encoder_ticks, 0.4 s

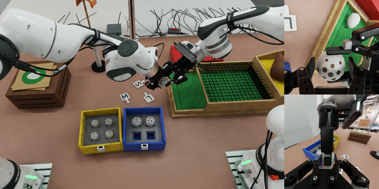R joints -41 40 66 -127 39 129 -126, 386 -138 190, -45 80 -41, 87 49 0, 49. L joints -29 32 -30 -106 40 165 -117, 386 -139 186, 26 -48 -84, 42 -73 54, 63. Camera -195 7 869, 60 -4 -80, -7 -100 0
1582,2502,2798,599,2486,3513,610,49,1714,2416,1711,838,2508,3922,714,63

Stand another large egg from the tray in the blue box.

1582,2502,2797,601,2487,3512,610,48,1708,2410,1717,834,2516,3925,706,48
